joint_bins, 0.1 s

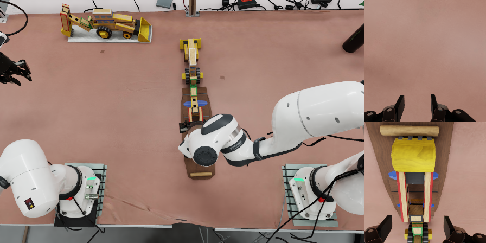R joints 42 17 32 -129 -68 135 -58, 255 -4 131, 57 6 -82, -7 100 2, 80. L joints -59 -67 66 -136 57 91 -45, 391 705 271, 0 0 -100, 42 -91 1, 44. Camera -49 27 1057, 31 3 -95, 0 -100 -3

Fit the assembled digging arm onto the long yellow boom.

128 128 128 128 127 128 128 228 128 128 128 128 128 128 128 128
